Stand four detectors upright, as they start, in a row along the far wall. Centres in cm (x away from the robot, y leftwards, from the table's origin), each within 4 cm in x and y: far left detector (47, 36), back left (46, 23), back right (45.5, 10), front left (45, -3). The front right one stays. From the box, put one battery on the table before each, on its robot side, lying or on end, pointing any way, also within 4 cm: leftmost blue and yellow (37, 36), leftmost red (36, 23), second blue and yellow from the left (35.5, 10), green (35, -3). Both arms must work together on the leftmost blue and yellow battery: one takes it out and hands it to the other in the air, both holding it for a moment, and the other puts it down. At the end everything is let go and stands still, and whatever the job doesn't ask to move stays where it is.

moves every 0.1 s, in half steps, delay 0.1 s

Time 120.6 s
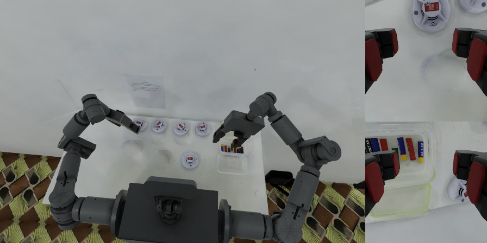C558 R567798401475597503404475513106e630706341 L422793424514595527588500453106e368738370

R498526500
R498528500
R498528500
R500518500
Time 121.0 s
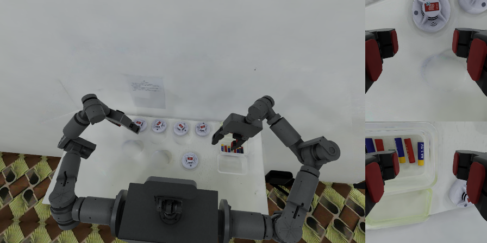C558 R566804401474597503404474513106e631709341 L422793424514595527588500453106e368738370

R492508505500504500500
R485506509500506500500
R479504514500510500500
R475500514500512502500
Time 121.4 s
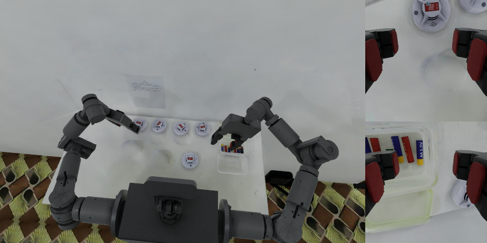C558 R565806403475597504405474517106e630710342 L422793424514595527588500453106e368738370

R481500512502510500500
R492488505
R502476500
R504472502500500498500
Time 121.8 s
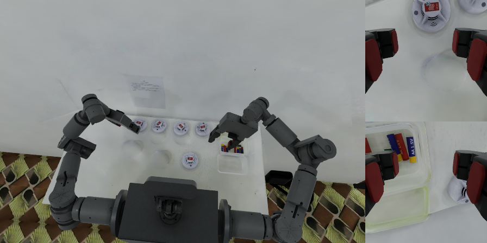C558 R562805404475597507406474522106e629709342 L422793424514595527588500453106e368738370

R504472500
R504472500
R504470500498500498500
R504478500
